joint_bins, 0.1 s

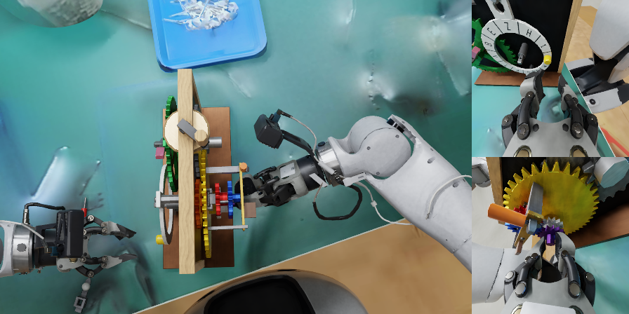R joints -75 -62 61 -79 3 -41 64, 302 -24 126, -6 98 -19, 53 -13 -84, 18. L joints 24 -42 24 -64 82 -38 69, 284 175 123, -25 -93 -28, -97 24 5, 25. Camera 233 5 946, 17 -5 -98, -30 -96 0

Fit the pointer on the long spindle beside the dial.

128 128 128 128 128 128 128 30 129 141 127 113 115 127 108 53
